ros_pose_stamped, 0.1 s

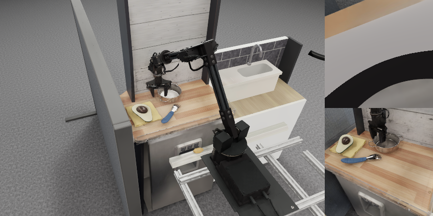R 380 84 23, -1 -6 -100, -33 -94 6, 40. Camera -401 362 675, 70 -26 -66, -35 -94 0
pose: {position: {x: 0.3803, y: 0.0839, z: 0.0226}, orientation: {x: 0.985, y: -0.168, z: 0.000, w: 0.030}}
gripper: {position: 0.0405}

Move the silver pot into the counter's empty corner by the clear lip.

pose: {position: {x: 0.3780, y: 0.0832, z: 0.0133}, orientation: {x: 0.984, y: -0.173, z: -0.008, w: 0.030}}
gripper: {position: 0.0000}
